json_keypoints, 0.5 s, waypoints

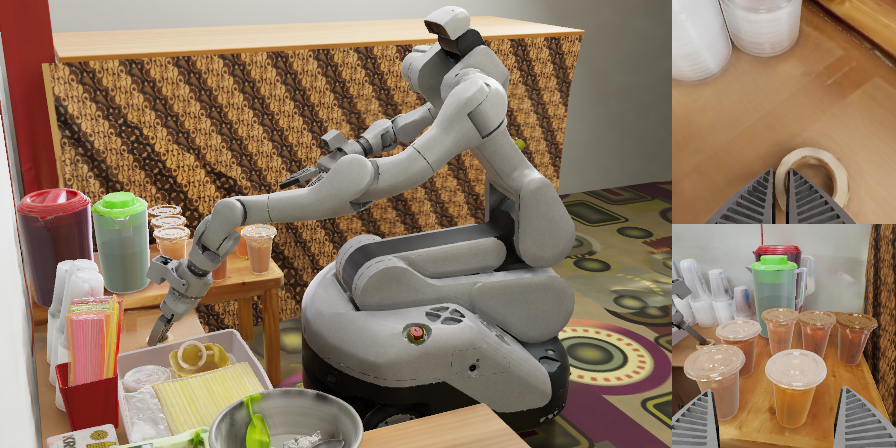R 283 -403 238, 89 25 -37, 27 -96 0, 102. L 704 2 29, 43 -30 -85, -57 -82 0, 10. Base. Camera 725 1669 908, -25 -91 -34, -96 27 0
{"right": {"points": [176.0, -432.3, 282.3, 266.9, -343.6, 237.5, 299.8, -461.6, 238.0]}, "left": {"points": [652.6, 37.8, 131.1, 695.9, -10.8, 29.1, 713.1, 14.0, 29.1]}, "base": [0.0, 0.0, 0.000]}

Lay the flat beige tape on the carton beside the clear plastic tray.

{"right": {"points": [176.0, -432.4, 282.5, 266.7, -342.8, 237.7, 300.1, -462.4, 238.1]}, "left": {"points": [653.0, 37.4, 130.8, 689.4, -21.1, 28.9, 720.3, 23.6, 28.8]}, "base": [-0.1, -0.1, 0.000]}
